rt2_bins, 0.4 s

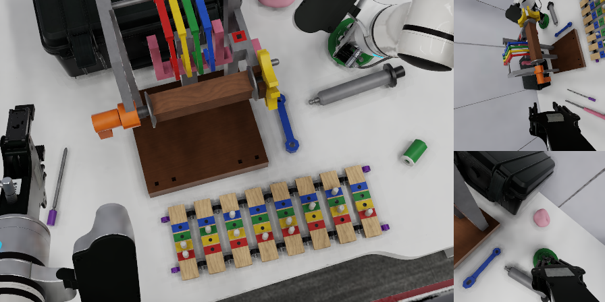R 498 -225 51, 48 -9 -87, 54 -75 38, 16. L 382 203 233, 87 -8 -48, -47 14 -87, 50. Camera 110 69 822, 32 -9 -94, -27 -96 0

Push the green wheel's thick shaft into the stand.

0 129 128 127 128 128 128 255 128 128 128 128 128 128 53
